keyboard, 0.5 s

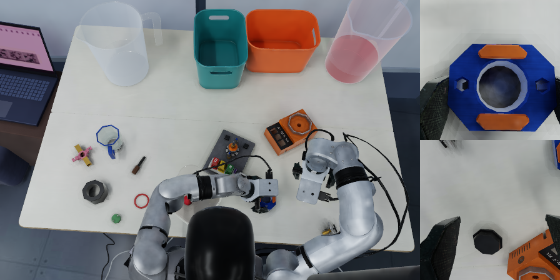R 282 812 246, 20 98 -9, -91 22 36, 70. L 186 972 240, 64 77 -3, -4 0 -100, 72. Camera 990, 1 91 41, 100 -1 0

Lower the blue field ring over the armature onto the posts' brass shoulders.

R> a13 f6 s3 k3 e17 j11 z7 L> x16
